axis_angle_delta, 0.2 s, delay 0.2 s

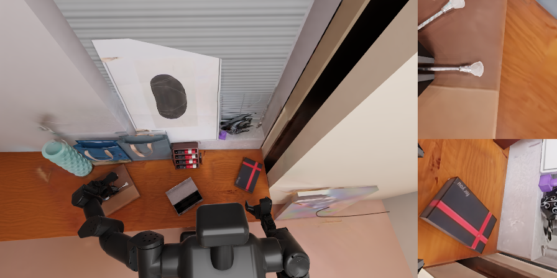R 255 -237 160, 80 10 -59, 14 -99 3, 107. L 364 618 61, 17 -23 -96, -80 -60 0, 14. Camera 52 33 1358, 45 -2 -90, -5 -100 -1

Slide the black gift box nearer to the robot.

left position: 0.0 0.0 0.2; rotation: 0.08 -0.25 -0.96 0.4; gripper: 1.7
